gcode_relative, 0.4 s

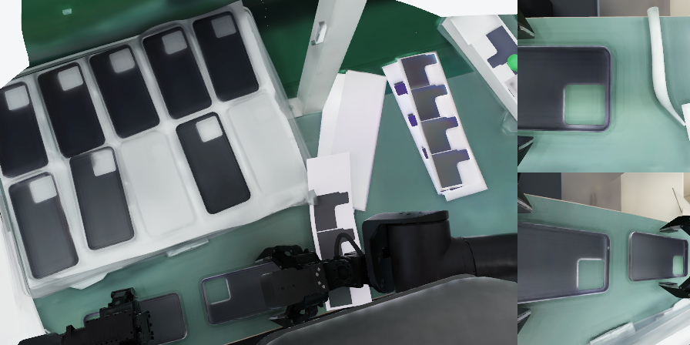R 171 31 9, 2 65 -76, 100 -3 0, 89. L 170 265 5, 0 5 -100, 100 -3 0, 90. Camera 183 42 865, 22 -6 -97, -27 -96 0

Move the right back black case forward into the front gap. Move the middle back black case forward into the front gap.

T1 G91 G1 X7.3 Y-1.0 Z66.0 A-0.1 B0.2 C-1.7 S89.6
T2 G91 G1 X6.5 Y-0.4 Z68.4 A0.3 B-0.1 C-1.1 S90.2
